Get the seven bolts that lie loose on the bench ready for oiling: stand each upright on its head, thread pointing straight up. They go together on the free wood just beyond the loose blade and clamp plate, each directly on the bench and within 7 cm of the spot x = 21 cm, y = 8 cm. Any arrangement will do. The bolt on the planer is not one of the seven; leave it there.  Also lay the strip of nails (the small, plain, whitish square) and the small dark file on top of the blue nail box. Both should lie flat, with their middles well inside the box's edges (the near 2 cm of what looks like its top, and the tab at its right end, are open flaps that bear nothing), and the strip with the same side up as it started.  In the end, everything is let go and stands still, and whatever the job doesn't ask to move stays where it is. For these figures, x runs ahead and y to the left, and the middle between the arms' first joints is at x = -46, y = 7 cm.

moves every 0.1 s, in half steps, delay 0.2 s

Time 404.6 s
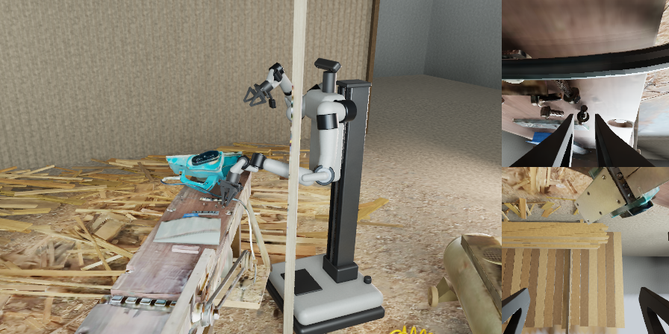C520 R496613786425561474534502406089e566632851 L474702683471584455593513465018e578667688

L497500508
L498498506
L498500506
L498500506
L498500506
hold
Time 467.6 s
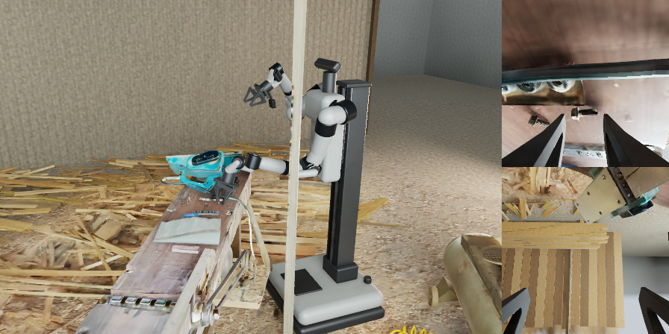C520 R496613786425561474534502406089e566632851 L468702690470594483590522462033e568669718

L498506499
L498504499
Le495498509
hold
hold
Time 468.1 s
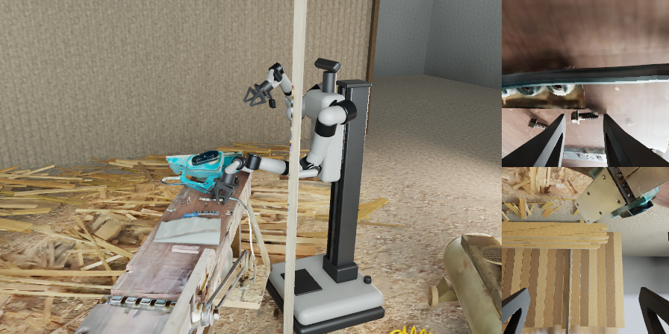C520 R496613786425561474534502406089e566632851 L468703690471594483590521462032e568669718

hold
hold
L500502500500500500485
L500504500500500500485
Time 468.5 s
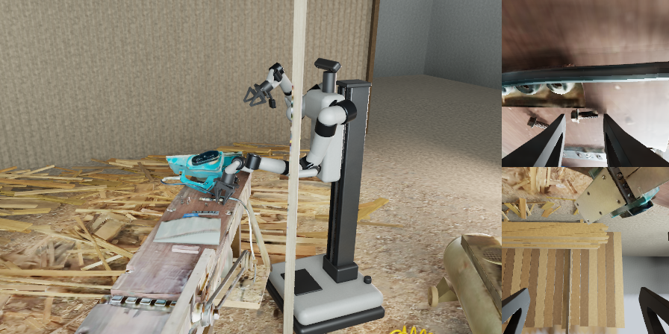C520 R496613786425561474534502406089e566632851 L468703690470594483590522462033e567669718

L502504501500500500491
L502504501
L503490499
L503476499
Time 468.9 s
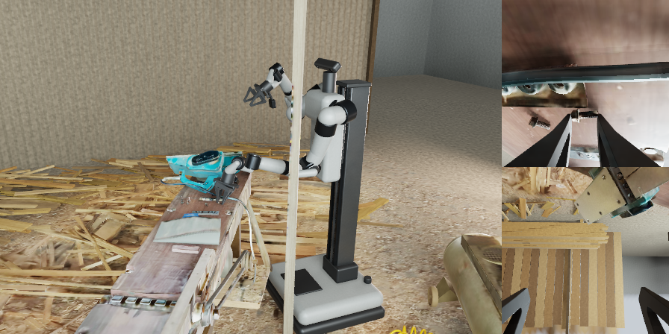C520 R496613786425561474534502406089e566632851 L468703690470594483590522462022e567669719

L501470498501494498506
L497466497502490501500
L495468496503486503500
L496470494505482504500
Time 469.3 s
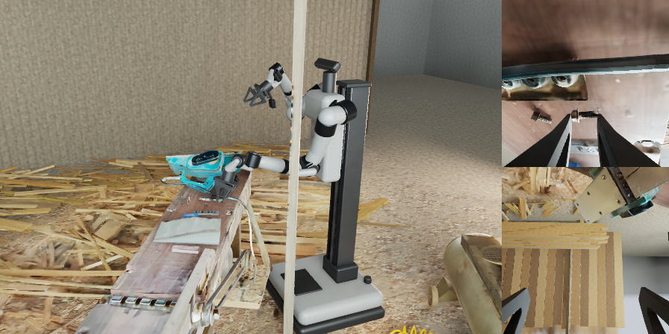C520 R496613786425561474534502406089e566632851 L468699690471594483591521464022e566668720

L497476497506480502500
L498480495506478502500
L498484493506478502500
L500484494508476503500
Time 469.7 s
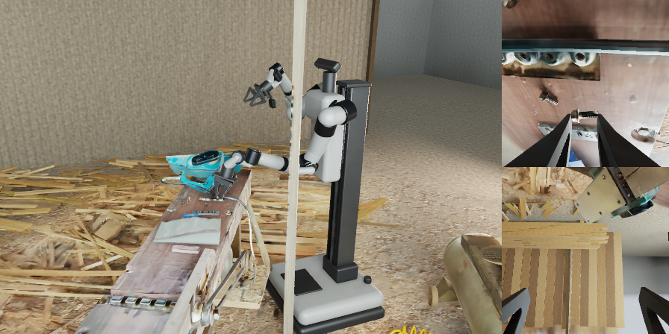C520 R496613786425561474534502406089e566632851 L467695689471594484594525478022e565667723

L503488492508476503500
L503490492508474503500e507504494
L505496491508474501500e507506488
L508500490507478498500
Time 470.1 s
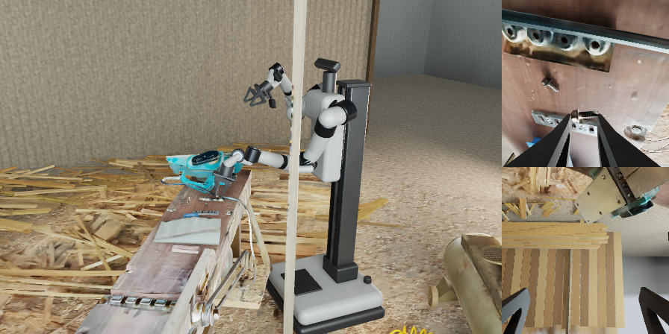C520 R496613786425561474534502406089e566632851 L467693687471594484596529496022e564667725

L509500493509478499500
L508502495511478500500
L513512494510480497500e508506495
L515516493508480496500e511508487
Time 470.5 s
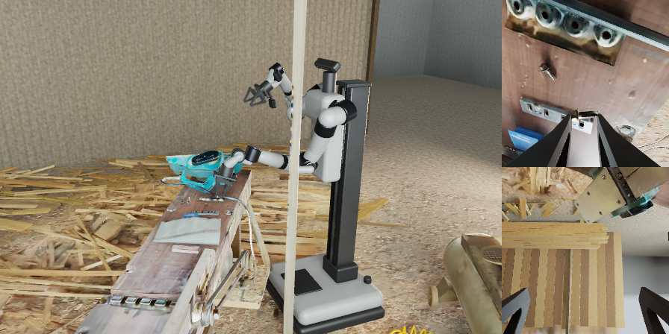C520 R496613786425561474534502406089e566632851 L468693685473595485595529512022e565667725

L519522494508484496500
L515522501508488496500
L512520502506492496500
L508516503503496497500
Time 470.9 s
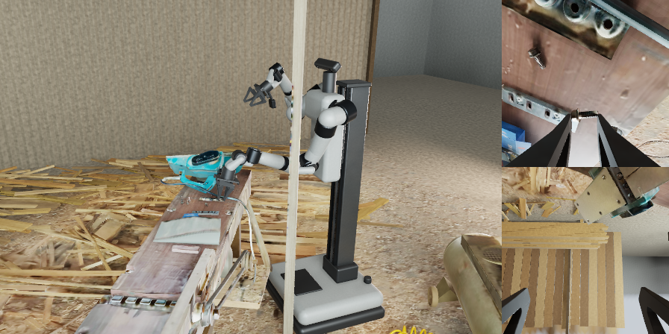C520 R496613786425561474534502406089e566632851 L471697683476596487593527525022e566668724

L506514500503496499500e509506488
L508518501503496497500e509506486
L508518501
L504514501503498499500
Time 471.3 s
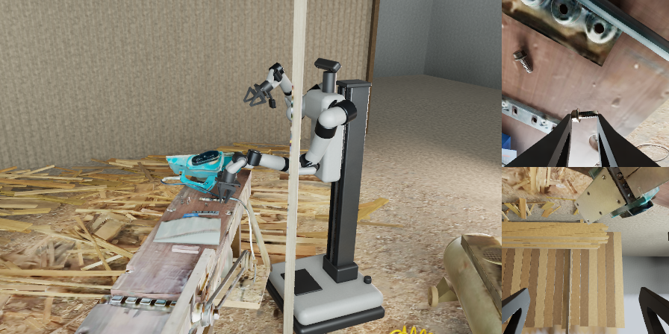C520 R496613786425561474534502406089e566632851 L472701683478597488593525528022e567669724

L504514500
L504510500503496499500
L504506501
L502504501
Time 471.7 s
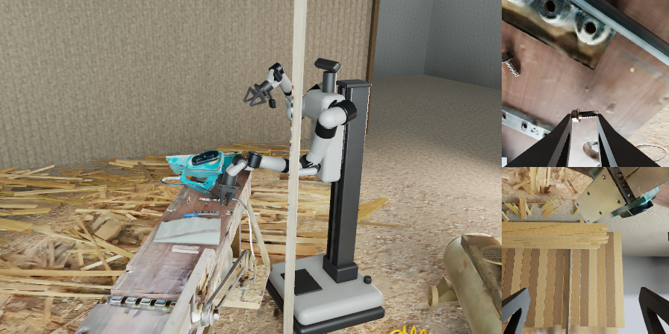C520 R496613786425561474534502406089e566632851 L473702683478597489592524529022e568669724

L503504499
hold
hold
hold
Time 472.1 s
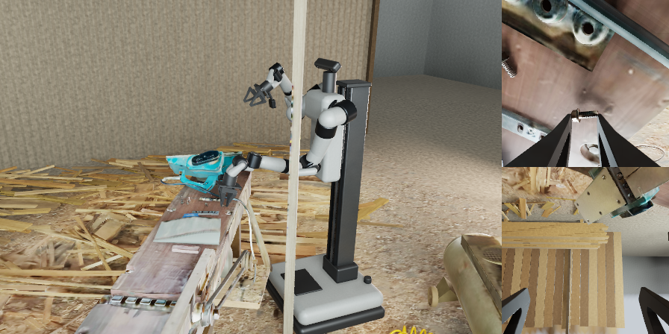C520 R496613786425561474534502406089e566632851 L473703683479597489592524530022e568669724

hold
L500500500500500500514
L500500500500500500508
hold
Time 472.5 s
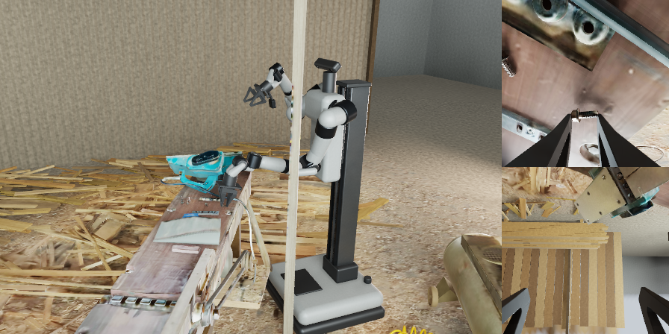C520 R496613786425561474534502406089e566632851 L473703683479597489592524530025e568669724

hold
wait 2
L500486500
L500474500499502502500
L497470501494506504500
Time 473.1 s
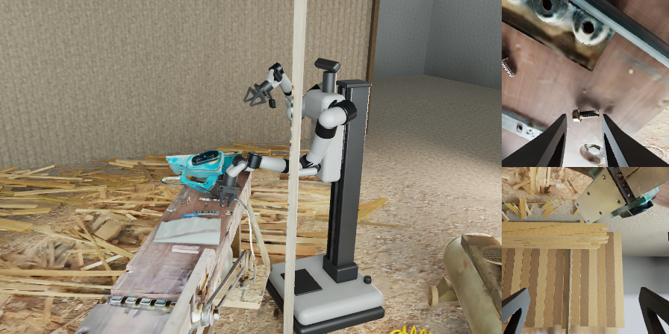C520 R496613786425561474534502406089e566632851 L473702683479597489592523531030e568669724

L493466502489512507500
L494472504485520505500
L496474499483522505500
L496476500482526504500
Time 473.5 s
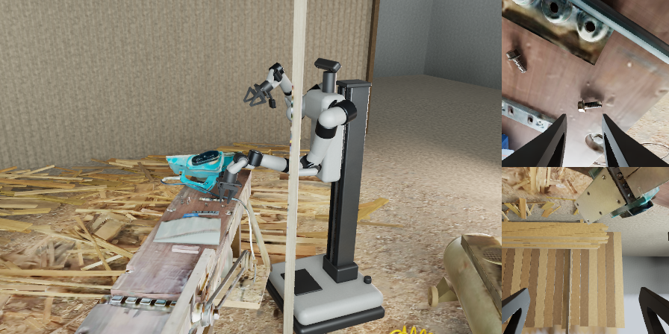C520 R496613786425561474534502406089e566632851 L473698683476596486594527523030e569670722

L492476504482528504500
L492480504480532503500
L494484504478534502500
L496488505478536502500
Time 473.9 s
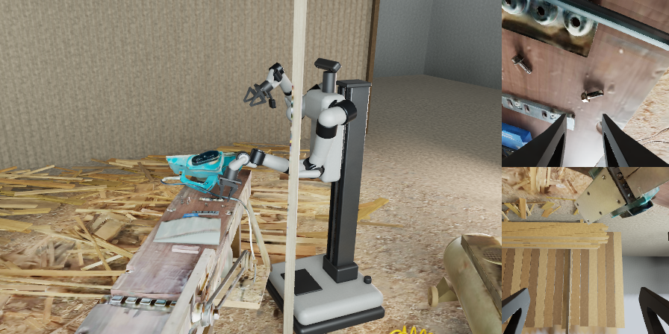C520 R496613786425561474534502406089e566632851 L473695683472594479596529502030e572671718

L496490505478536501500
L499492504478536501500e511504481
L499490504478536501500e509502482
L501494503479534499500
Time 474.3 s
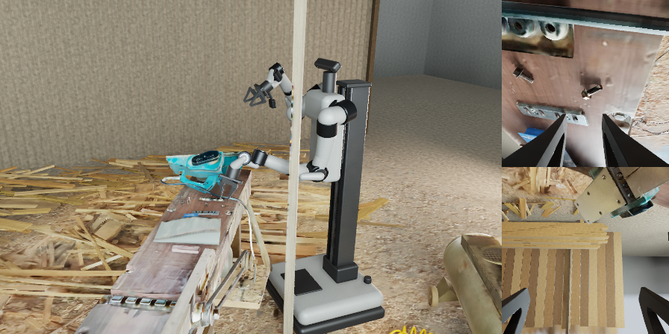C520 R496613786425561474534502406089e566632851 L473695684466590473592526471030e576673711

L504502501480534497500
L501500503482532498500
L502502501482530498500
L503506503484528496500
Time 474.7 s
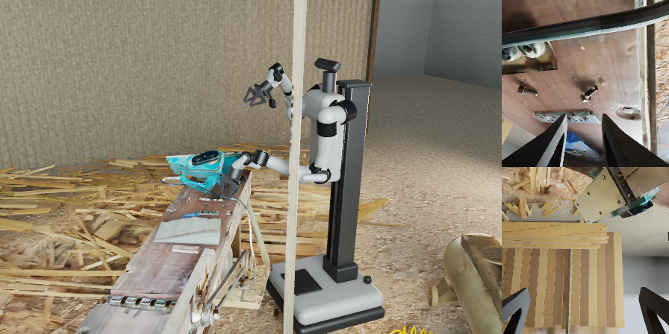C520 R496613786425561474534502406089e566632851 L474696685463588470585519451030e577673707

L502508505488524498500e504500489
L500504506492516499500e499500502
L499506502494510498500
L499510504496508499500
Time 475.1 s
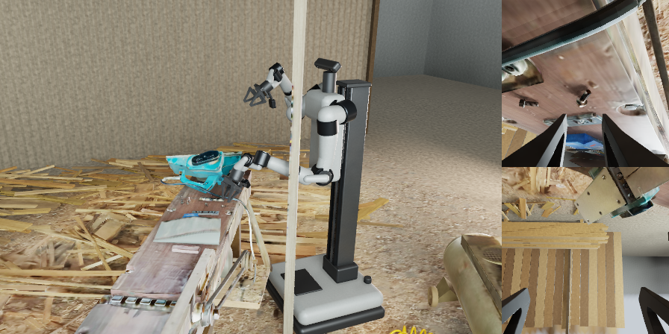C520 R496613786425561474534502406089e566632851 L474697685460586469577513437030e579673703

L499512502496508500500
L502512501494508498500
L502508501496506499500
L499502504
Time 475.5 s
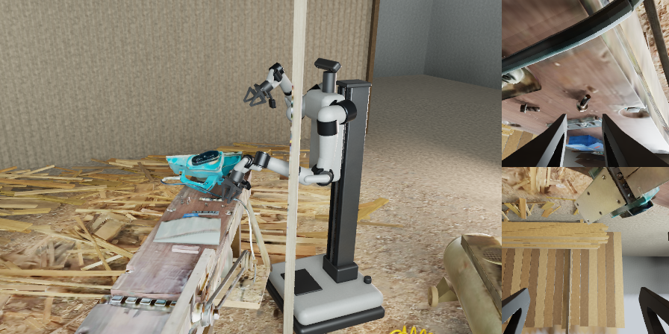C520 R496613786425561474534502406089e566632851 L475699684459586469575512435030e579673702

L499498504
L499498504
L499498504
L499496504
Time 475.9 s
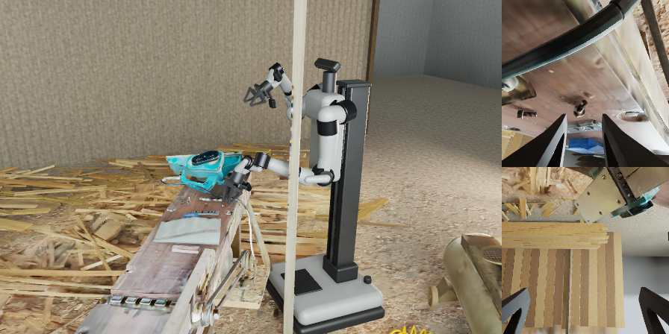C520 R496613786425561474534502406089e566632851 L475700685459586469574511434030e580673702

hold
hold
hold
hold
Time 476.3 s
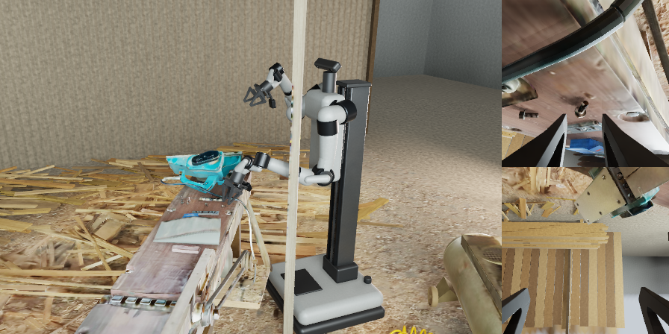C520 R496613786425561474534502406089e566632851 L475700685459586469574511433030e579673702

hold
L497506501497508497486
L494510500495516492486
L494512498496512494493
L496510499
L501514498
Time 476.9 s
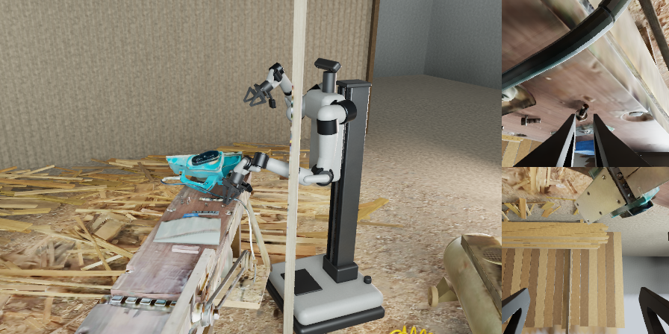C520 R496613786425561474534502406089e566632851 L474701685459586469569506428015e579672700

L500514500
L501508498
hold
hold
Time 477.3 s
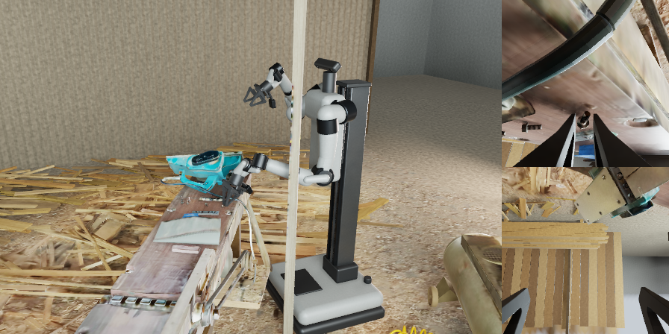C520 R496613786425561474534502406089e566632851 L474703685459586469568506427015e579672699

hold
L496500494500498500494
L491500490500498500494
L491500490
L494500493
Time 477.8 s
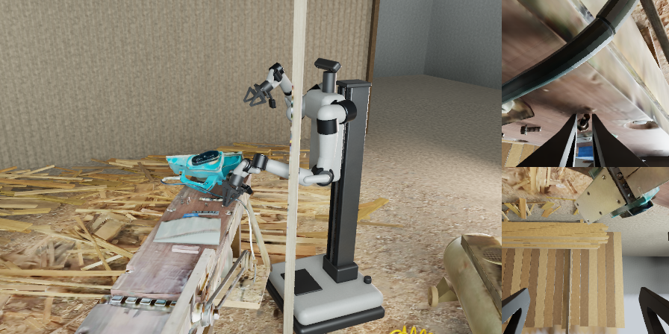C520 R496613786425561474534502406089e566632851 L473703685460586470568506427008e578672699

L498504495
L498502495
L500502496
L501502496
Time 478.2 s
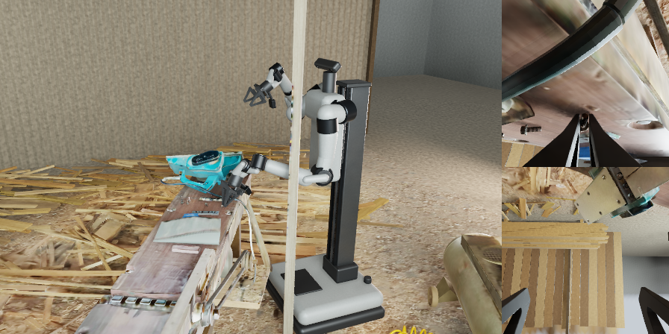C520 R496613786425561474534502406089e566632851 L472703684459586470568506427008e578671698

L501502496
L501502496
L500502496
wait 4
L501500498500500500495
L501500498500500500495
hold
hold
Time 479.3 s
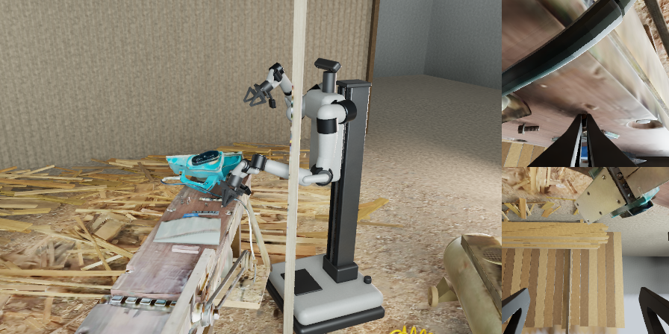C520 R496613786425561474534502406089e566632851 L472703684459586469568506427004e578671698

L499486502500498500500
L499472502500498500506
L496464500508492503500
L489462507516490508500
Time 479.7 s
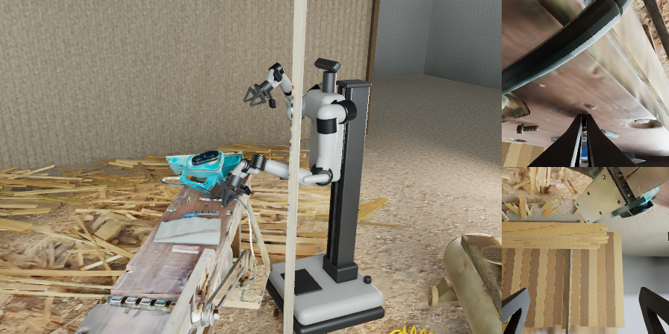C520 R496613786425561474534502406089e566632851 L473703683461586468570505428004e577671699

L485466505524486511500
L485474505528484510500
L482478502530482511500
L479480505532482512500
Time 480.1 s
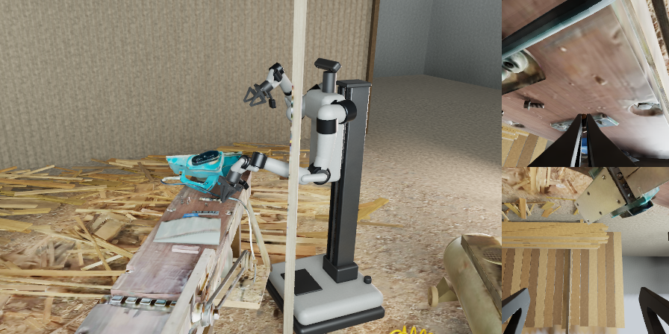C520 R496613786425561474534502406089e566632851 L470696683457588479576522439004e574671703

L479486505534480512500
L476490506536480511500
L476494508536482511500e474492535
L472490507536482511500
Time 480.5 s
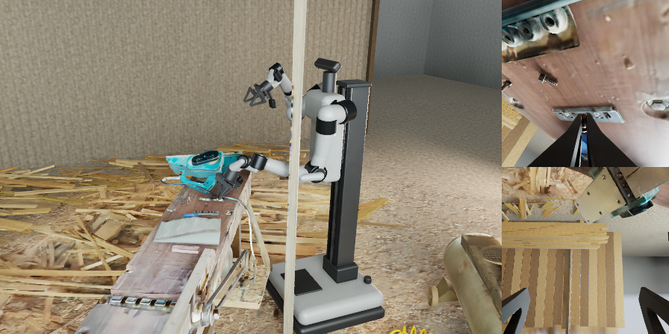C520 R496613786425561474534502406089e566632851 L466694682454588490581538455004e571670708

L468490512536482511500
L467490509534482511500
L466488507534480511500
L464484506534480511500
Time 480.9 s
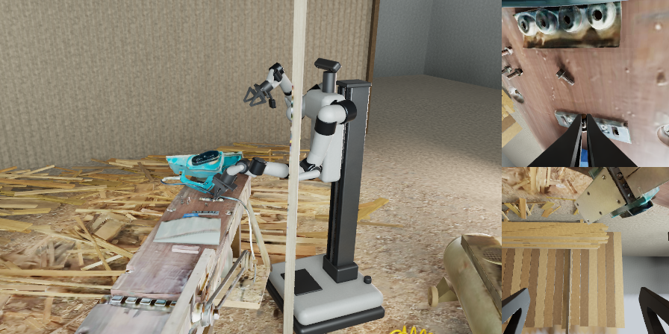C520 R496613786425561474534502406089e566632851 L462695683449586505583551477004e566668713

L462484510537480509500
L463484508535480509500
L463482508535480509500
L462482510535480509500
